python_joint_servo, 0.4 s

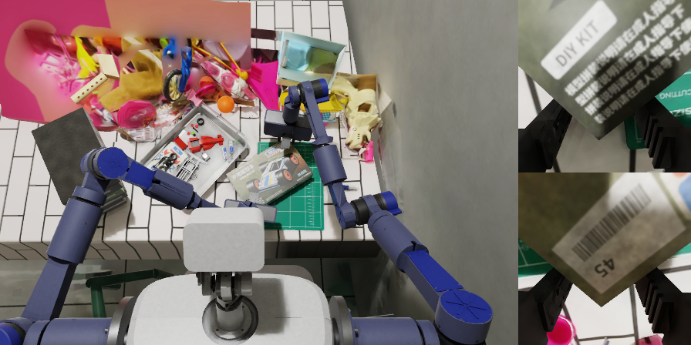R joints -19 101 80 -50 0 97 -155, 583 -139 31, -7 1 -100, 17 99 0, 38. L joints -32 107 37 -93 -78 54 -107, 344 -28 26, 18 -3 -98, -16 -99 0, 37. Camera 78 -44 1317, 29 0 -96, 0 -100 0
right.servo_j([-0.335, 1.770, 1.392, -0.878, 0.002, 1.697, -2.701])
right.gripper.move(0.038)
left.servo_j([-0.551, 1.870, 0.650, -1.616, -1.366, 0.945, -1.863])
left.gripper.move(0.037)

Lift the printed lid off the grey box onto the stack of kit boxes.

right.servo_j([-0.337, 1.771, 1.392, -0.884, 0.001, 1.698, -2.699])
right.gripper.move(0.026)
left.servo_j([-0.553, 1.872, 0.653, -1.623, -1.354, 0.942, -1.877])
left.gripper.move(0.024)
